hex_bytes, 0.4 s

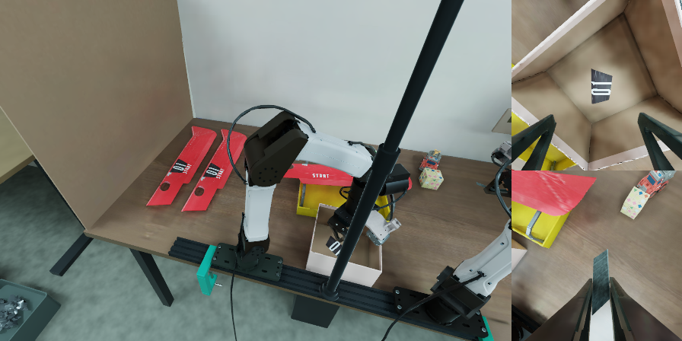R 650 500 485, -14 87 48, 96 1 28, 16. L 271 608 434, 6 100 1, -77 5 -64, 93. Camera 725, 0 67 74, 100 0 0

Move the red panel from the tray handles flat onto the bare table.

800800800800800800FEA5CB7706478F88463F6000
